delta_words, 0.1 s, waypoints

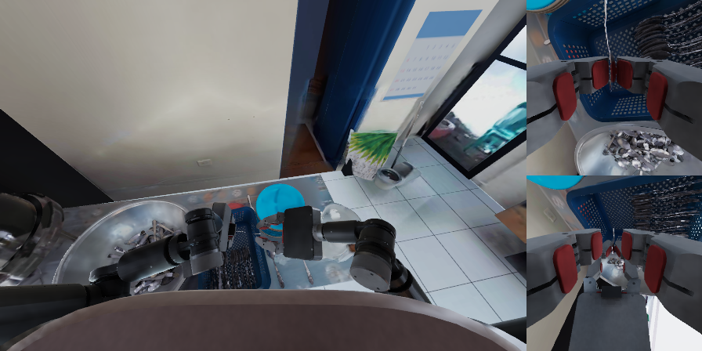R -13 672 266, -61 74 28, -9 29 -95, 34. L -145 764 303, 0 96 29, -10 29 -95, 11. Base. Head 0 50. Camera 943, 0 77 63, 100 0 0

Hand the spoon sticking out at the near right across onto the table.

R left 7 down 9 away 2 tipaway 0 close 8 L right 1 tipaway 0 close 1 B500500500
